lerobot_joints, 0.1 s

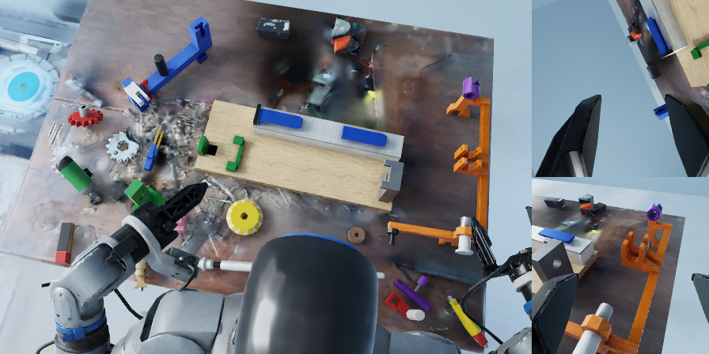R joints 4 -21 -57 -36 15 54 71, 231 -274 144, 89 37 -26, 38 -93 -2, 82. L joints 28 38 68 -48 1 -46 -60, 171 173 195, 79 -51 -33, -11 41 -90, 45. Camera -1 41 859, 31 6 -95, 19 -98 0
{"right_j1.pos": 3.6, "right_j2.pos": -21.4, "right_j3.pos": -56.6, "right_j4.pos": -35.6, "right_j5.pos": 15.3, "right_j6.pos": 53.5, "right_j7.pos": 71.1, "right_grip.pos": 100, "left_j1.pos": 27.9, "left_j2.pos": 38.3, "left_j3.pos": 67.5, "left_j4.pos": -47.7, "left_j5.pos": 1.1, "left_j6.pos": -45.5, "left_j7.pos": -60.1, "left_grip.pos": 55}

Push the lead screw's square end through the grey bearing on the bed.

{"right_j1.pos": 3.6, "right_j2.pos": -21.4, "right_j3.pos": -56.6, "right_j4.pos": -35.6, "right_j5.pos": 15.3, "right_j6.pos": 53.5, "right_j7.pos": 71.1, "right_grip.pos": 100, "left_j1.pos": 26.0, "left_j2.pos": 40.1, "left_j3.pos": 65.2, "left_j4.pos": -45.8, "left_j5.pos": 2.4, "left_j6.pos": -49.9, "left_j7.pos": -59.7, "left_grip.pos": 54}
